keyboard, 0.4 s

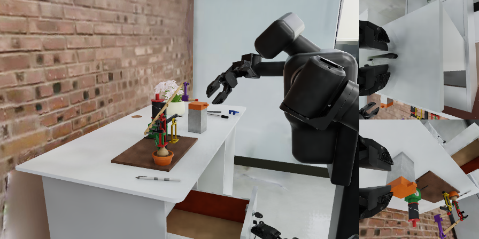R 154 277 1375, -63 58 -52, -58 -79 -18, 31. L 236 602 786, -63 13 76, -9 -99 9, 29. Camera 423, 0 27 96, 100 0 0

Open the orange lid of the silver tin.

R> d10 f8 s7 k5 e4 j10 L> s1
